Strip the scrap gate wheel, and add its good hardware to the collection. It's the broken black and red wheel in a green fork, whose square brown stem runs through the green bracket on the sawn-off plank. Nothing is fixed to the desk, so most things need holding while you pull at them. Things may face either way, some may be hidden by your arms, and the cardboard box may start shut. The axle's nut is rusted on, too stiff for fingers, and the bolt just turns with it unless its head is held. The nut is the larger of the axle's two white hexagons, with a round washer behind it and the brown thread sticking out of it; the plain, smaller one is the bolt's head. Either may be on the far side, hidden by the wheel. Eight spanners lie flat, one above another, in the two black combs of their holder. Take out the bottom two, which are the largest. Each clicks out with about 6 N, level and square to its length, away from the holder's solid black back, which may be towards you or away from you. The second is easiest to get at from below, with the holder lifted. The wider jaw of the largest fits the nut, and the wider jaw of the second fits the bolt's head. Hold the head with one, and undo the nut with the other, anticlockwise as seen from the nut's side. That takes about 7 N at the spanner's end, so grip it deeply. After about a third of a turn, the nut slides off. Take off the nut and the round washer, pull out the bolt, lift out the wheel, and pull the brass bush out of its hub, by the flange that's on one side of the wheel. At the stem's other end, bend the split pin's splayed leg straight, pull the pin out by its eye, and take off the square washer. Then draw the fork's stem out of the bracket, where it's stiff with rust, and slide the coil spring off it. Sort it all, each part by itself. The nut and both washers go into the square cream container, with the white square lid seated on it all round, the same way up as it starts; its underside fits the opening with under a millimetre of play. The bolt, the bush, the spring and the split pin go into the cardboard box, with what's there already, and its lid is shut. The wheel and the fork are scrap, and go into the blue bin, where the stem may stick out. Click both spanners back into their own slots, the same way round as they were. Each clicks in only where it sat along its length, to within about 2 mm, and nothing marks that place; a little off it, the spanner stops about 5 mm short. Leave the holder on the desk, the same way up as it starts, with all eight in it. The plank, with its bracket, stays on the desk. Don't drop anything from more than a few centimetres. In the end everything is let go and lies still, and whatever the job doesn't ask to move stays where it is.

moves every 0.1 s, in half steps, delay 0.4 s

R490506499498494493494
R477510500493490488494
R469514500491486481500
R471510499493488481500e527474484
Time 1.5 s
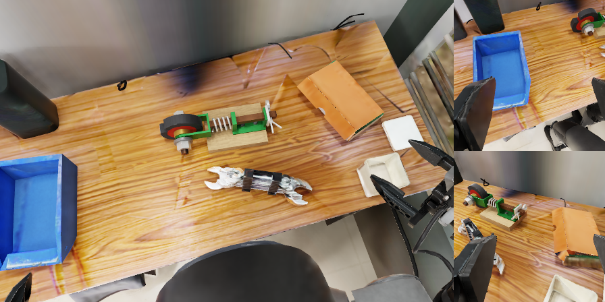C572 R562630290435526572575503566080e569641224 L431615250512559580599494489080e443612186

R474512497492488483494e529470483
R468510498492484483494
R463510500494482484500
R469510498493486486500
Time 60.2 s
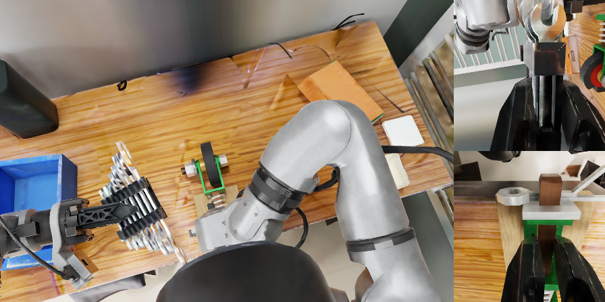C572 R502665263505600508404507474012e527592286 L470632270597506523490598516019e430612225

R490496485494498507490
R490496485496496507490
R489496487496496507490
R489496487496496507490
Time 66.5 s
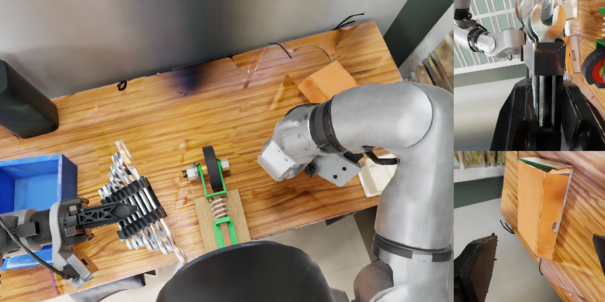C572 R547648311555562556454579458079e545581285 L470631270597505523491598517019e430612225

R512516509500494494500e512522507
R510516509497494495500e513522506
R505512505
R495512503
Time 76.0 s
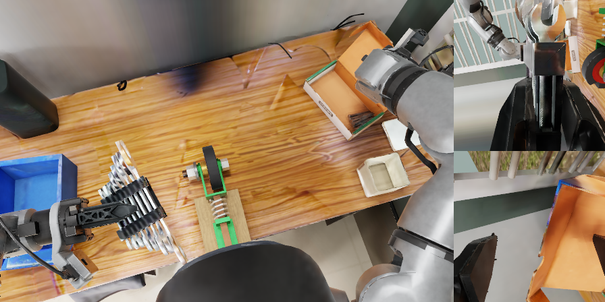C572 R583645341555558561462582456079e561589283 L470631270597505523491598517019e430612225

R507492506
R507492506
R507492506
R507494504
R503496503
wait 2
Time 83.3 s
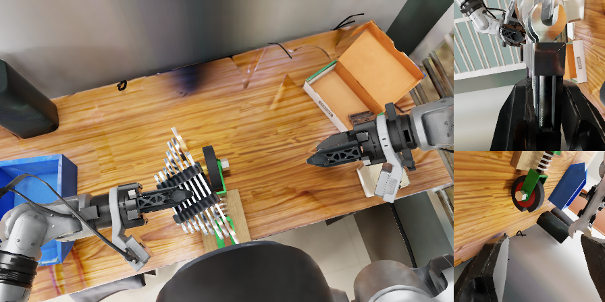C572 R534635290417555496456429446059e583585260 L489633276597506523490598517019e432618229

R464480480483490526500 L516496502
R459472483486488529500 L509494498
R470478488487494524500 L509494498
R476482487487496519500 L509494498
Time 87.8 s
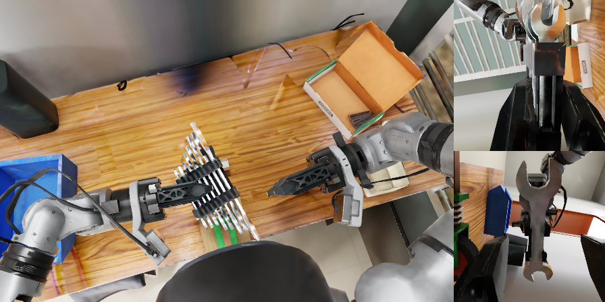C572 R517633275407505464502402482059e576594274 L496632277597505523491598517019e433621232

R481502493
R483502493
R487502494
R489500495
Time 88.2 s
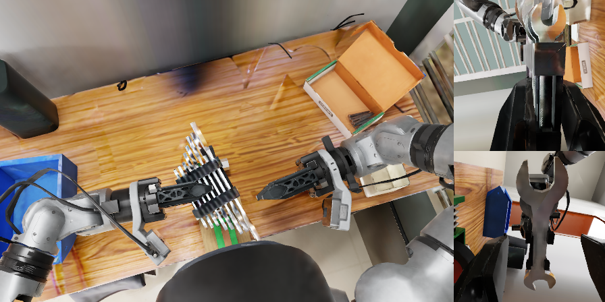C572 R513634273407505464502402482059e575595275 L496632277597505523491598517019e433621232

R489500493
R488500493
R488500493
R488500493
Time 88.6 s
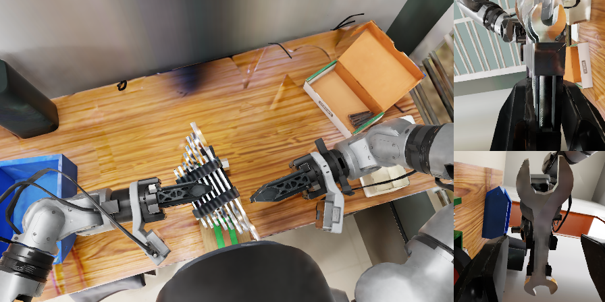C572 R511634273407505464502402482059e575595276 L496632277597505523491598517019e433621232

R488500493
R488500493
R487500494
R487500494
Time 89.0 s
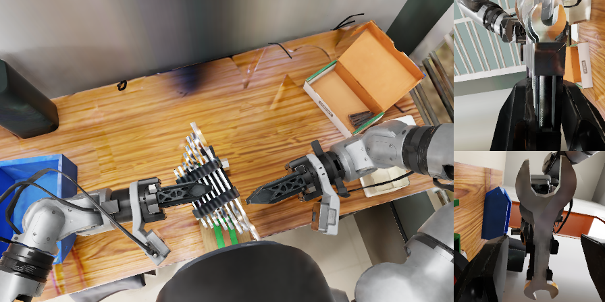C572 R509634272407505464502402482059e574595276 L496632277597505523491598517019e433621232

R486500492
R488498493
R491498494
R495498497
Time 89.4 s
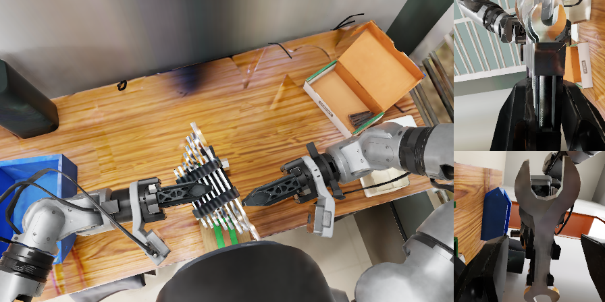C572 R508634271407505464502402482059e574596277 L496632277597505523491598517019e433621232

R497498497
R497500497
R497500497
R497500497
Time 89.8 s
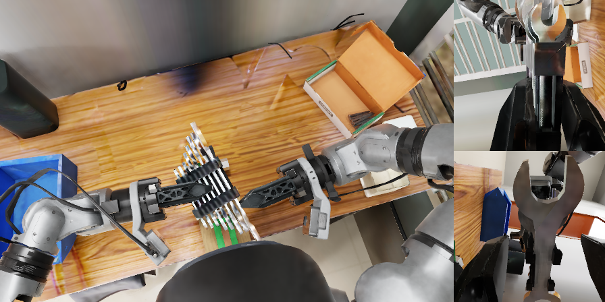C572 R506634271407505464502402482059e573596277 L496632277597505523491598517019e433621232

hold
hold
hold
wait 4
R500500500501500498460
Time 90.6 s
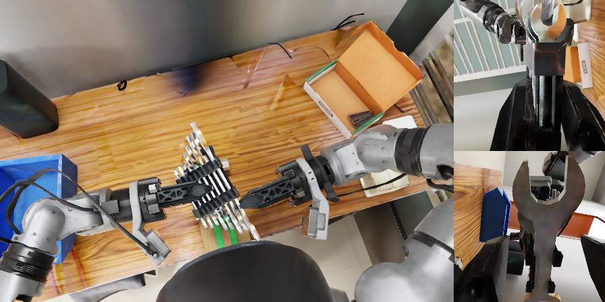C572 R506634270407505464502402482059e573596277 L496632277597505523491598517019e433621232

R500500500501500498460
R500498500500500500460
R502498501500500500474
R502498501500500500484
R502498501500500500484
R502498501500500500484
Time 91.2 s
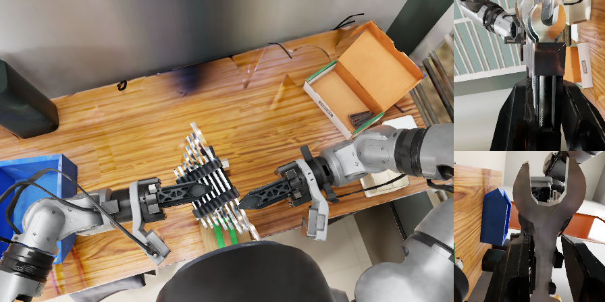C572 R506635270407505464502402483022e573596277 L496632277597505523491598517019e433621232

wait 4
R502492501 L498506501
R502484501 L498514501
R502482499 L495520503
R502480499 L493528502
R501478498 L493532502498498508490
R501480498 L493532502498498508490
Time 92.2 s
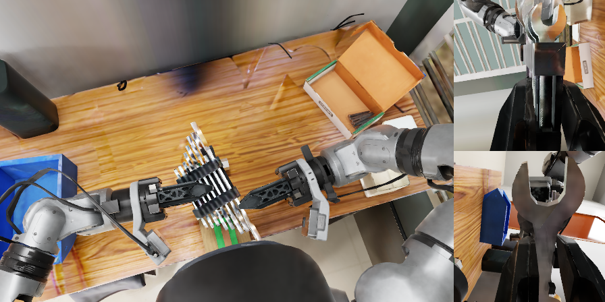C572 R506634270407505464501402483017e573596277 L496632277597503522492598518019e433621232

R499482502 L496526501
R499482502 L496526501
R498482501 L496526501497500505490
R498484501 L496526499
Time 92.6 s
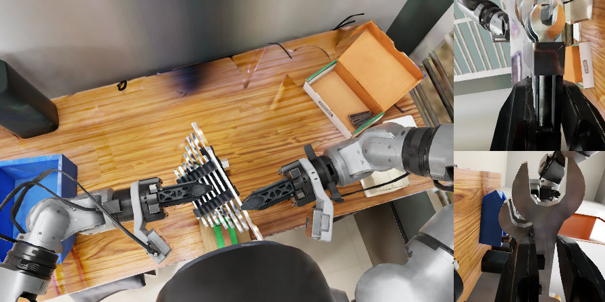C572 R507632269407506463500401483017e574594276 L496634278597502523493598519019e434622232

R499484498 L498522499
R498484499 L498522499
R498484499 L498522501
R498484499 L498522501
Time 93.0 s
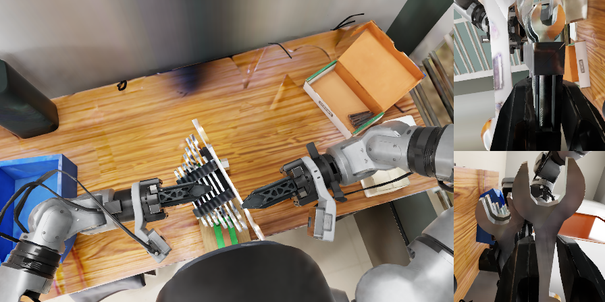C572 R507629269407506464500401483017e575593275 L496636278597503523493598519019e434623233

R498484499 L498522501
R498484499 L498522499
R498486499 L498518499
R498490501 L498516499
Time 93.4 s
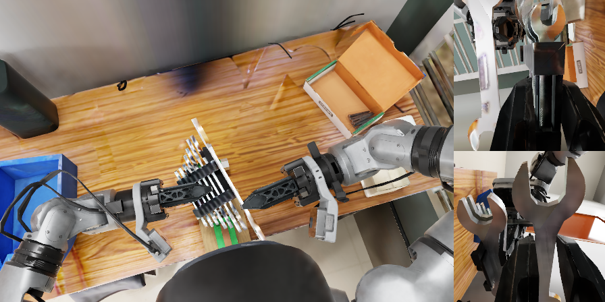C572 R507628269407506464500401483017e576592274 L496638279597503523493598518019e435624233

R498494501 L498512499
R498494501 L498510499
R498494501 L498510499
R498494501 L498510499
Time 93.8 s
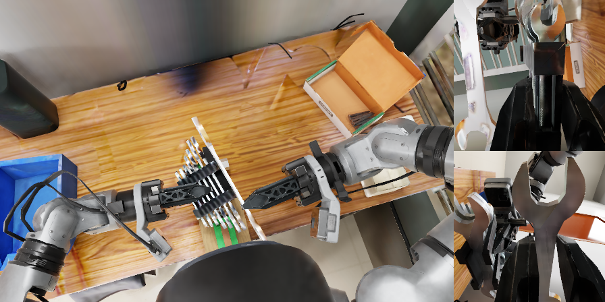C572 R507626269407506464500401483017e576591273 L495640279597503523493598518019e435625233

R498496501 L498510499
R497496503 L501510498
R498496501 L501508498
R498496501 L501508498
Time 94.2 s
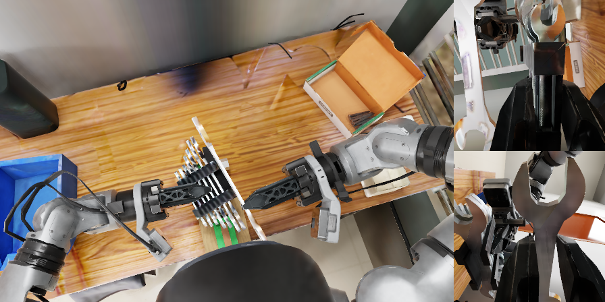C572 R507626269407506464500401483017e576591273 L495640279597503523493598518019e435625233

R498496501 L501508498
R498496501 L501506498
R498496501 L501506498
L501506498
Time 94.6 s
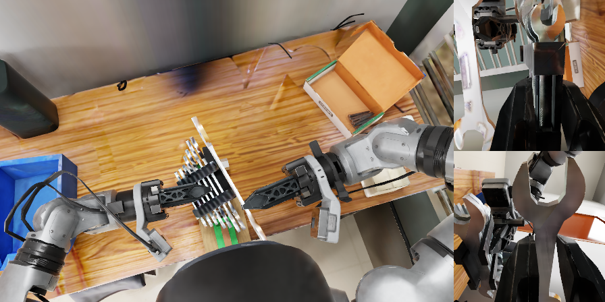C572 R507625269407506464501401483017e576591273 L495640279597503523493598518019e435625233

L501506498
L501506498
L500506500
L501504498
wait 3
